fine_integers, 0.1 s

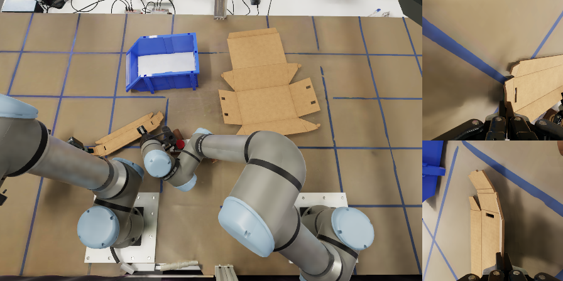R 356 313 37, 58 36 -73, -62 -38 -69, 3. L 282 530 37, 18 -72 -67, 56 -48 67, 3. Camera 28 52 959, 31 -1 -95, 0 -100 1
35617,31302,3686,-21300,11878,-4709,330,28229,53038,3719,21726,7798,-985,322

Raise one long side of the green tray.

35637,31318,3719,-21307,11880,-4708,0,28224,53041,3694,21720,7802,-991,0
